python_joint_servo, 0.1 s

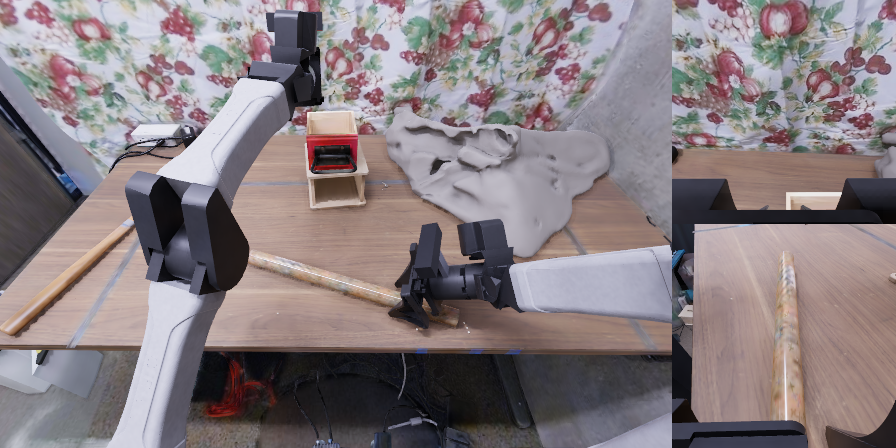R joints 9 95 37 5 -49 -45, 304 -93 16, 28 81 -52, 95 -32 1, 64. L joints -18 142 151 -26 -20 -6, 656 94 263, 96 5 -28, 5 -100 -1, 27. Camera 6 23 545, 69 1 -73, 0 -100 -1
right.servo_j([0.156, 1.650, 0.641, 0.094, -0.857, -0.786])
right.gripper.move(0.064)
left.servo_j([-0.311, 2.476, 2.627, -0.452, -0.345, -0.099])
left.gripper.move(0.027)

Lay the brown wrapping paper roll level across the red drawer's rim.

right.servo_j([0.156, 1.650, 0.641, 0.093, -0.857, -0.786])
left.gripper.move(0.026)
